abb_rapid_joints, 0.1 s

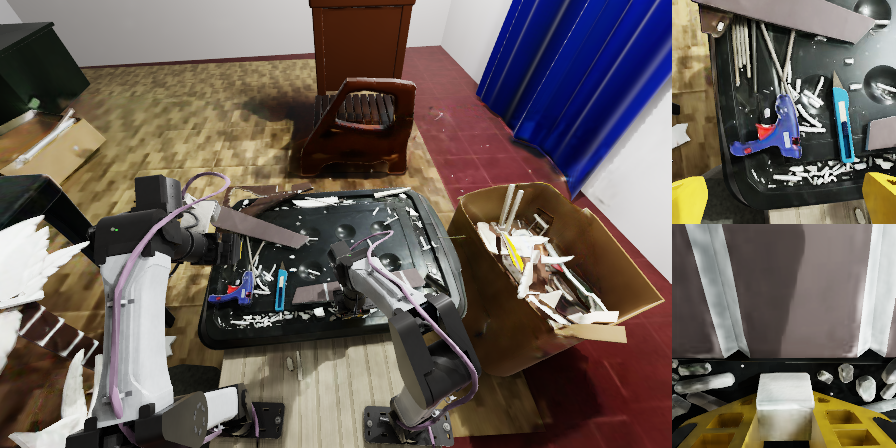R joints 27 95 63 -60 0 15, 244 -70 5, -3 -1 -100, 21 -98 0, 20. L joints 14 77 98 -83 7 11, 276 243 253, 49 0 -87, 2 -100 1, 79. Camera -58 -45 754, 64 3 -77, 3 -100 -2
T_ROB_R: MoveAbsJ [27.1,94.8,62.8,-59.6,-0.4,14.8], vmax, fine, tool0;
T_ROB_R: g_MoveTo 20.5;
T_ROB_L: MoveAbsJ [13.6,76.8,98.3,-82.9,6.6,11.0], vmax, fine, tool0;
T_ROB_L: g_MoveTo 79.3;

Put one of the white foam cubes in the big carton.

T_ROB_R: g_MoveTo 15.1;
T_ROB_L: g_MoveTo 79.8;
